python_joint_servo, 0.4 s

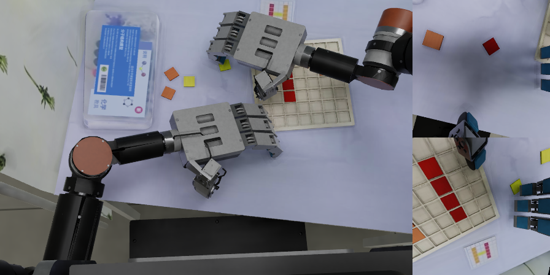R joints -22 89 129 44 -94 -41 2, 490 -81 29, 12 -20 -97, -87 -49 0, 80, tips -101 -52 143, -131 -157 144, -95 -161 142, -67 -177 139. L joints -83 -111 -76 94 -49 -66 -102, 271 -3 33, -12 15 -98, 70 -69 -19, 142, tips -105 37 147, -155 202 129, -125 219 128, -94 234 127. Camera 85 36 907, 28 -1 -96, -4 -100 0
right.servo_j([-0.392, 1.554, 2.252, 0.771, -1.648, -0.716, 0.029])
right.gripper.move(0.080)
right.move_thumb(-0.101, -0.052, 0.143)
right.move_index(-0.131, -0.157, 0.144)
right.move_middle(-0.095, -0.161, 0.142)
right.move_ring(-0.067, -0.177, 0.139)
left.servo_j([-1.447, -1.946, -1.319, 1.637, -0.851, -1.147, -1.789])
left.gripper.move(0.142)
left.move_thumb(-0.105, 0.037, 0.147)
left.move_index(-0.155, 0.202, 0.129)
left.move_middle(-0.125, 0.219, 0.128)
left.move_ring(-0.094, 0.234, 0.127)

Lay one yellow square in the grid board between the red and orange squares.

right.servo_j([-0.371, 1.490, 2.236, 0.827, -1.661, -0.746, 0.022])
right.gripper.move(0.079)
right.move_thumb(-0.101, -0.053, 0.143)
right.move_index(-0.131, -0.156, 0.144)
right.move_middle(-0.094, -0.161, 0.142)
left.move_index(-0.154, 0.201, 0.130)
left.move_middle(-0.125, 0.218, 0.128)
